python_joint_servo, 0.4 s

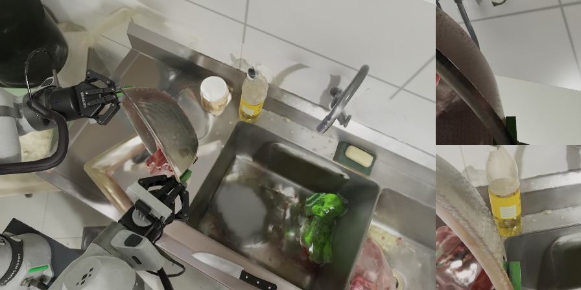R joints 60 10 16 -132 -85 106 147, 347 57 537, 94 -14 -32, -17 -98 -8, 4. L joints 23 -5 -9 -163 -114 94 2, 460 255 576, 61 -79 7, 73 59 35, 4. Camera 219 -83 1176, 33 16 -93, 43 -90 0
right.servo_j([1.047, 0.176, 0.277, -2.309, -1.476, 1.844, 2.559])
right.gripper.move(0.004)
left.servo_j([0.397, -0.092, -0.153, -2.840, -1.985, 1.647, 0.028])
left.gripper.move(0.004)

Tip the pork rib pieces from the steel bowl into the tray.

right.servo_j([1.162, 0.360, 0.298, -2.212, -1.528, 1.549, 2.591])
right.gripper.move(0.000)
left.servo_j([0.481, 0.126, -0.062, -2.825, -1.828, 1.318, 0.285])
left.gripper.move(0.000)
